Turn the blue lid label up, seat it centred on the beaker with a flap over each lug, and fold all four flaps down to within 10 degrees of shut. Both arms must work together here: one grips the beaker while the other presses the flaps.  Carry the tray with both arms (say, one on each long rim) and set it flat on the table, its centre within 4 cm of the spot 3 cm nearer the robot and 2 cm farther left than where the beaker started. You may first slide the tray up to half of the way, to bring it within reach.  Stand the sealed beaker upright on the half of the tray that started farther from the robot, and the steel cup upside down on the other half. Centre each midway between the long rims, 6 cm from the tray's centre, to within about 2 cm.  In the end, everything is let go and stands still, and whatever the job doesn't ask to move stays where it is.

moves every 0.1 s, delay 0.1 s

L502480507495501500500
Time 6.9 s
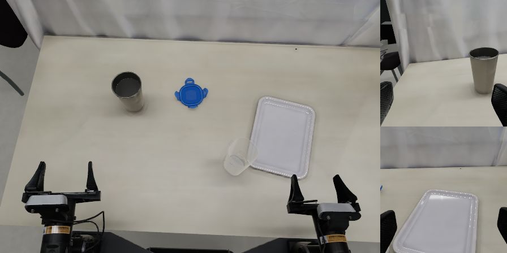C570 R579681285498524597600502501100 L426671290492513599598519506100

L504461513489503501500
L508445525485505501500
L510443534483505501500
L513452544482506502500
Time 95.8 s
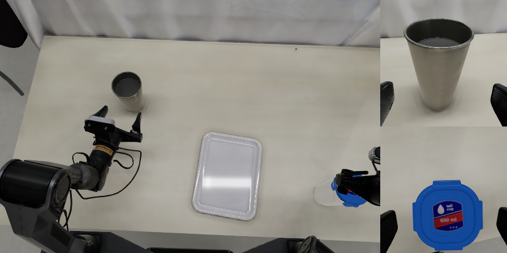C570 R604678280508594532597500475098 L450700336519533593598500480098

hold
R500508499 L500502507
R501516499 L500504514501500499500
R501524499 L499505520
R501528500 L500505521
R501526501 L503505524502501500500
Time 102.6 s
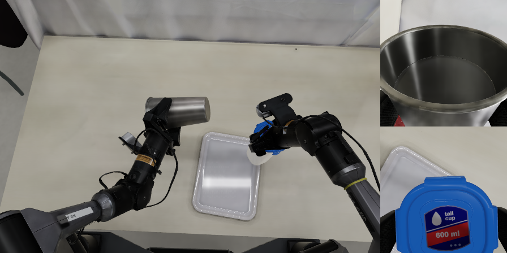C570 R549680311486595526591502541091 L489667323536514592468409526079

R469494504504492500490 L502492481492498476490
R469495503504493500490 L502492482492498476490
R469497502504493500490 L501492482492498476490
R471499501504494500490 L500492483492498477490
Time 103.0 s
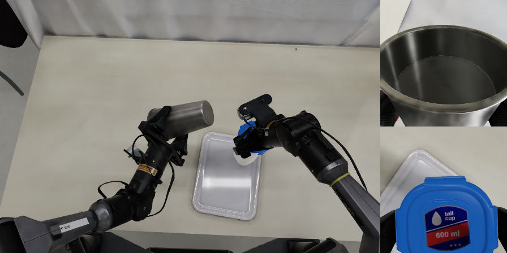C570 R539681310484595526587501549091 L492666317539515591446424535079

R480498502503495500490 L498493488494498484490
R488502503503497501490 L497494489495498486490
R493505504504498501490 L498495489495499488490
R495507504504499501490 L498496489495499487490
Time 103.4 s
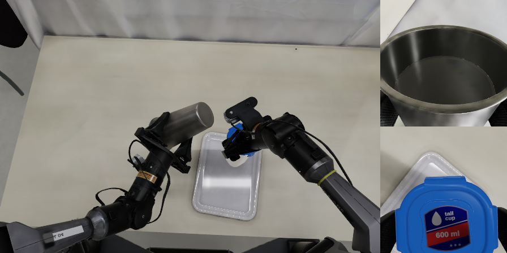C570 R534684310483595526586501552091 L492665313540515590433437540079

R496507502 L497496492496499490490
R498506502 L497496495498499494490
R499504503 L497496498500499497490
R499504503 L497497498
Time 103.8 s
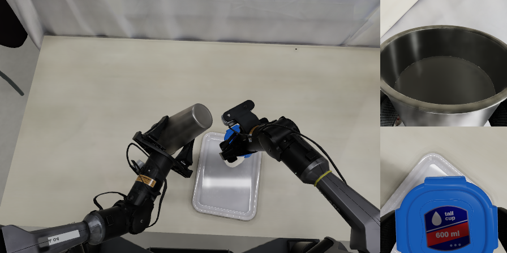C570 R533687310483595526586501552091 L493665311541515590428445542079

R499503503 L497497499
R500503503 L496497499
R500503503 L496497500
R500503502 L497497500
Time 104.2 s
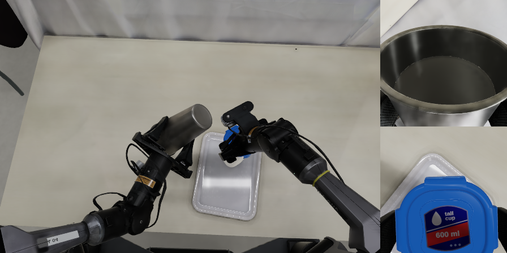C570 R533688311482595527586501552091 L492665311541515590428445542079

R501503501 L499498500
R501502501
R501502500
R501502500
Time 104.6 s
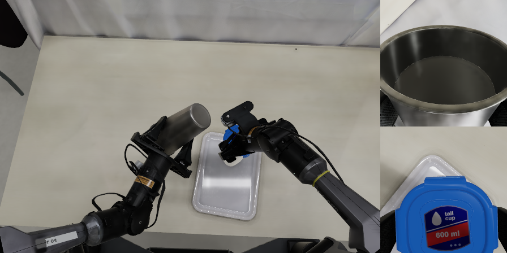C570 R533689311482594528586501552091 L492664311541514590427445541079

R501502500
R501502500
R501502500
R501502500501499499514
R501502500501499499509
R501502500501499499507
hold
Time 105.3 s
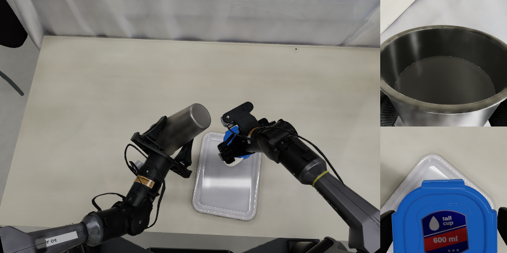C570 R533690311482595528585501552098 L492664311541514590427445541079

hold
hold
R500489501
R500481501
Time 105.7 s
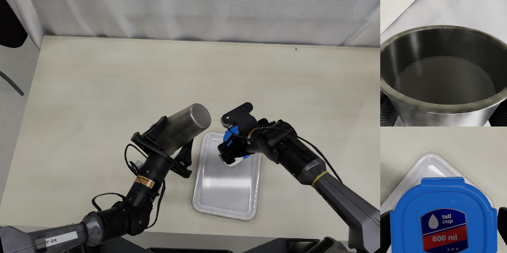C570 R533690311483594528585500553098 L492664311541514590427445541079

R500469499500501501500
R500462496499502502500
R498450486498505509500
R496442477497507515500
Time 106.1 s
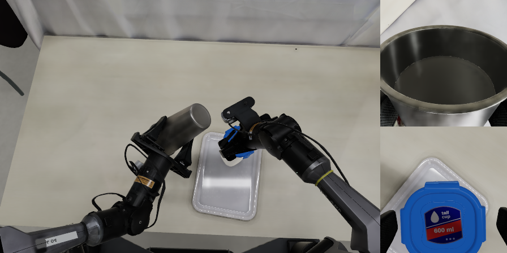C570 R533680311482594528586501551098 L492664311541514590427445541079

R492441473496509520500
R489443473495510521500
R486448479495510522500
R484451483495510522500
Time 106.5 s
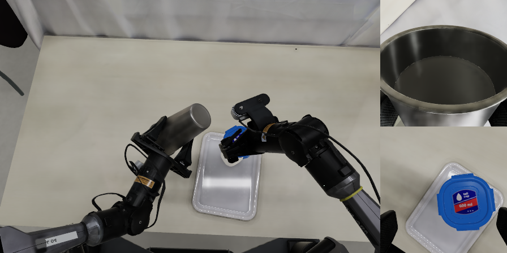C570 R529663303466590528588521542098 L492664311541514590427445541079

R481454490494510522500
R478456494494510522500
R476459500493511522500
R474461504493511521500
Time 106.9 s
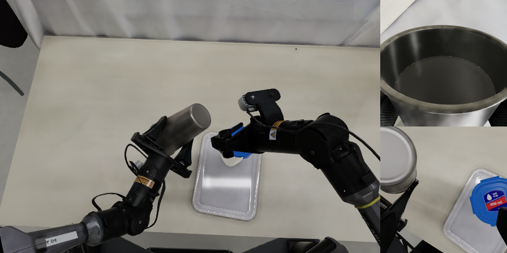C570 R522650302449581528585543531098 L492664311541514590427445541079

R472465511492511521500
R470469516492511520500
R479479513494508514500
R489487508497505509500
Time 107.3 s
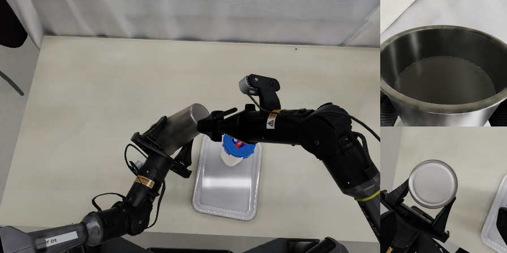C570 R514642305439574528579559518098 L492664311541514590427445541079

R496493503499502504500
R498494502
R499495501
R499495501
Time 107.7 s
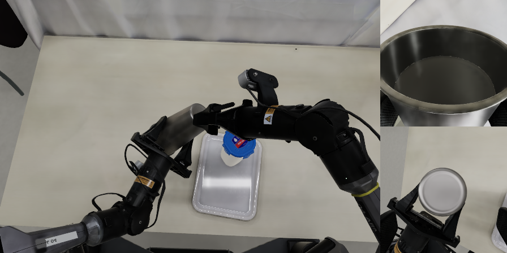C570 R513641306437572529577562515098 L492664311541514590427445541079

R499496501
R499497501
R500498501
hold
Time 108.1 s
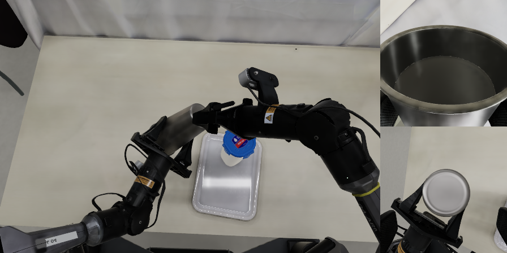C570 R512640306436571529576563515098 L492664311541514590427445541079

hold
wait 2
R493507504
R487514509
R482519511
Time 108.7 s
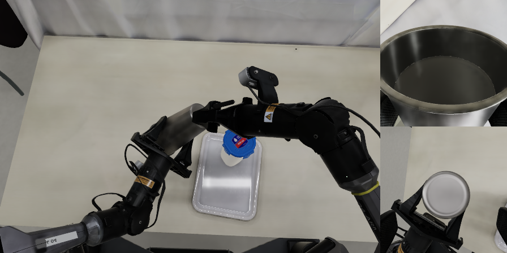C570 R511641308436571530576563514098 L492664311541514590427445541079

R482521508
R484520505
R487516503
R491512501
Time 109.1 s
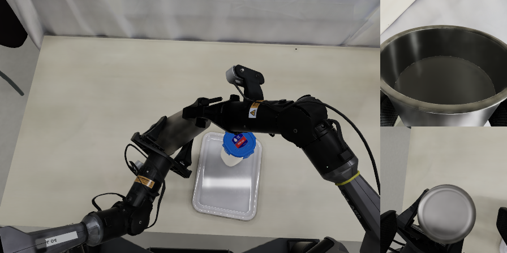C570 R507646311436570530576564513098 L492664311541514590427445541079

R492511500
R493510500
R493511500
R493511500
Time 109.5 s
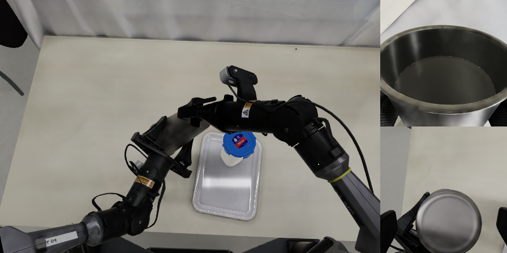C570 R504648312435570530576564514098 L492664311541514590427445541079

R494511500
R494510500
R496508499
R498506497
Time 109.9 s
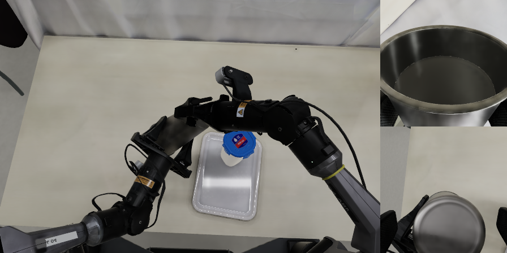C570 R502650313435570530576564513098 L492664311541514590427445541079

R499505497
R499505497
R499505497
R499505497
R500504497
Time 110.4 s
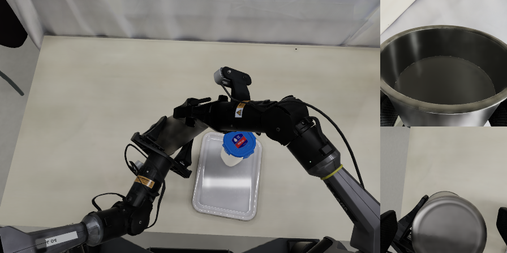C570 R502651313435570529576564514098 L492664311541514590427445541079

R500502499
R501500500501500500460
R501499500501500500460
R500499500501500500460
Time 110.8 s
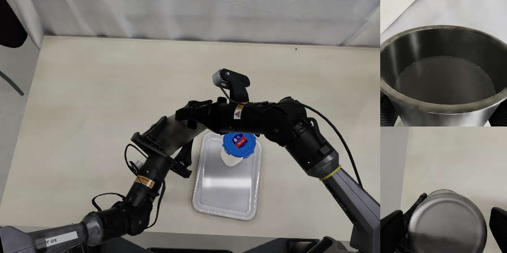C570 R502651312436571529576564514075 L492664311541515590427445541079

R501499500500500500475
R501499500500500500475
R501499500500500500475
hold
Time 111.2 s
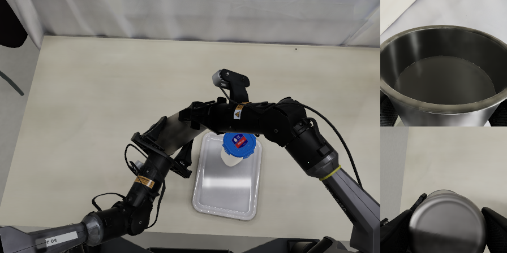C570 R502652312436571529576564514065 L492664311541515590427445542079

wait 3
L500500500500500500522
L500500500500500500522
L500500500500500500515
R499498499
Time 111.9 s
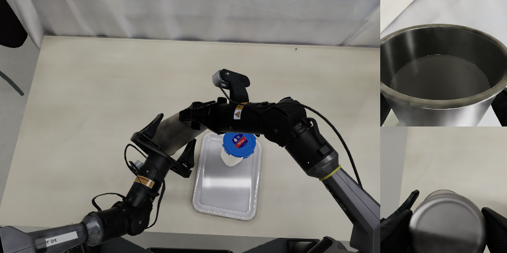C570 R502652313436571529576563514065 L492664311540514590427445541098

R499498499
R499498500
hold
L497500490
L492499481
L488499475
L484501474
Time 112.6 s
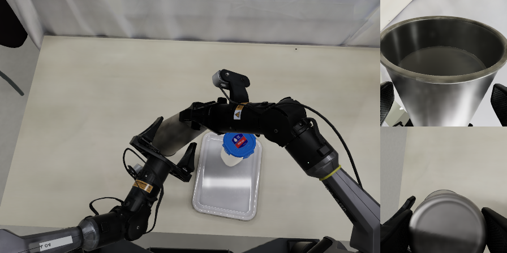C570 R502652312436571529577563514065 L491662307542513590427446542098

L483502474
L483502474
R502508502502503497490 L487503484499498502500
R505517503504506494490 L491504493499498503500
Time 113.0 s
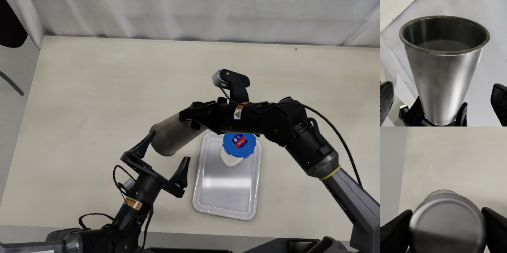C570 R502652312436571529577563514065 L488661299542513590427447542098

R509530498506507489490 L491506499499498504500
R512537491507506485490 L489508500498497505500
R512534488507505485490 L488509500497497505500
R513531482506502486490 L485511502496495506500
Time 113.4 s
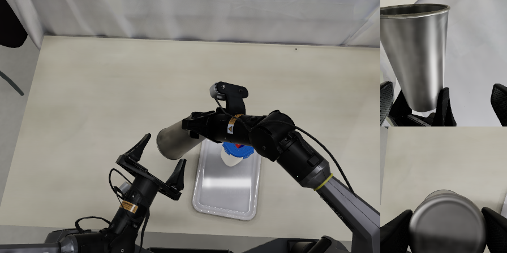C570 R504661310448578536585552511065 L485661298539515591427446541098

R514528478505500486490 L482512504496494506500
R514528473505497486490 L480513505496494506500
R511520480504498490490 L484511504497495505500
R514519480503497489490 L483510506497494504500
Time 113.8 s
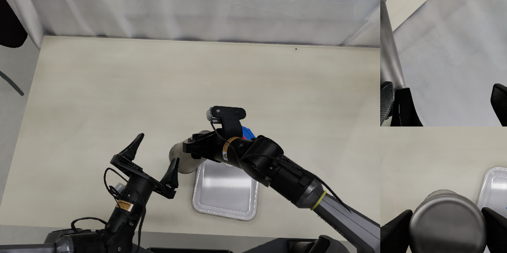C570 R509672301462584538592536513065 L480663299533520592426444538098

R518519477503496488490 L482508509498493503500
R522523471502495485490 L479507512499492503500
R520519477501497488490 L483506510499494503500
R523519479501497487490 L484504511500494502500
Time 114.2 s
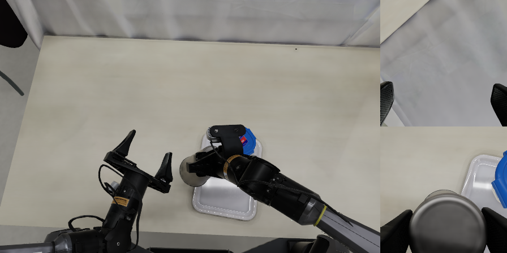C570 R514678293470588538595525517065 L475664302525521594424444533098

R527519478501497486490 L485502512501493501500
R532522474501496483490 L484500514502493500500
R526517481501497486490 L489501511502495500500
R523519486502498489490 L491500511503496500500
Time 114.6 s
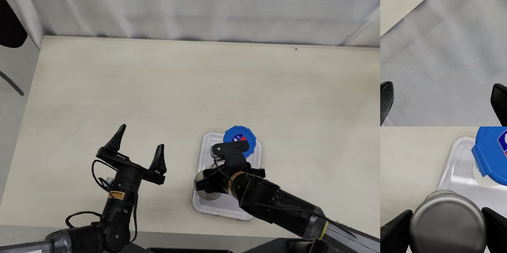C570 R520682287480591537597513520065 L471663306519519596422444526098

R520521490502498491490 L492500511503496500500
R519523491502498491490 L492499511503496500500
R516521493502498493490 L493500509503497500500
R512516495502498494490 L494500508503497500500
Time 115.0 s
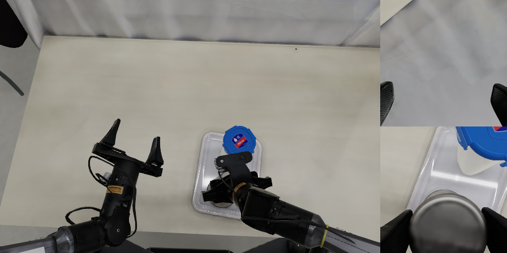C570 R526689282489592537598503522065 L468661310514516598419445520098

R509513497502498496490 L495500506502498500500
R506511499502498497490 L497502504
R505512500502498498490 L498503502
R503512500502498498490 L499504501
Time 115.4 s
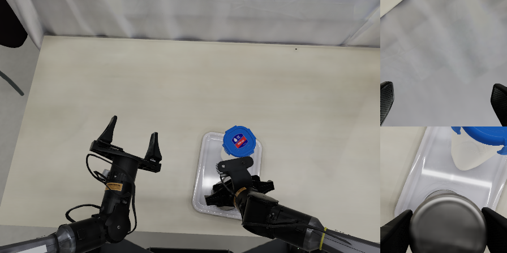C570 R528692281491592538598501522065 L467661311513514598418445518098

R503511500 L500504501
R503511500 L500504501
R503512501501499497490 L499504501
R503511500500499497490 L499504501
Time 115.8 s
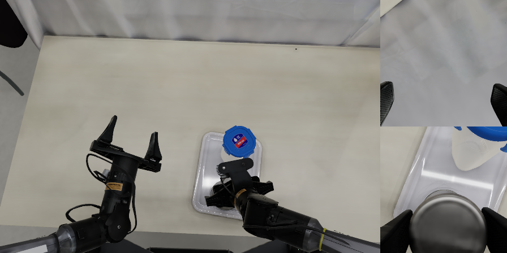C570 R528694281490592539598502522065 L467661311512513598418445518098

R503509500500499497490 L499503500
R504508500501498497490 L500503500
R504507500501498497490
R504507500500499497490
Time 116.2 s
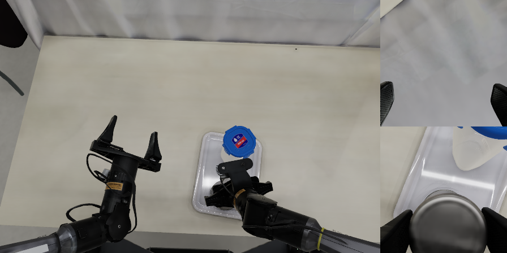C570 R528695281490592539598502522065 L466661311512514598419445518098

R504506500500499497490
R503505500500499497490
R502504500
R501502500
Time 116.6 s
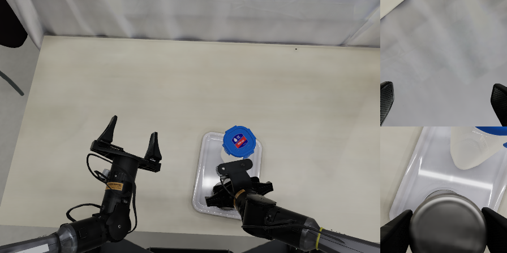C570 R528696281491592539597500523065 L466661311512514598419444518098

hold
hold
hold
R501500500500500500527
R501500500500500500528
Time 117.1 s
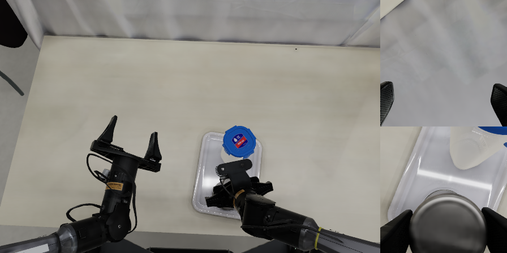C570 R529696281492592539597499523068 L466661311512514598419444518098

R500500500500500500521
hold
hold
hold
